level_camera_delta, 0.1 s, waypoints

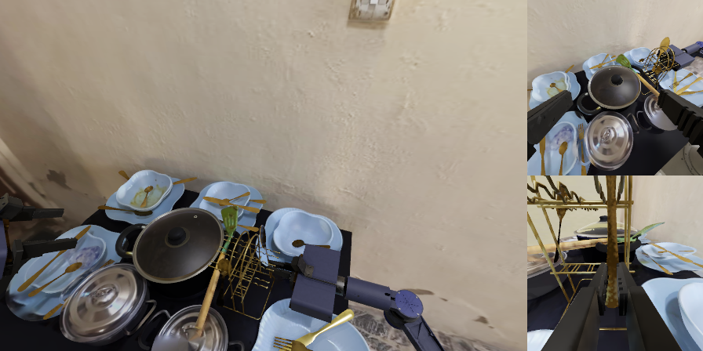R 26 520 290, -93 12 35, 35 0 94, 8. L -335 305 237, 58 57 58, 71 0 -70, 82. Base. Camera 626, 0 63 78, 100 0 0

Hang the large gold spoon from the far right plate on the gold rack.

R497511501499500500492 L500500500 B500500500
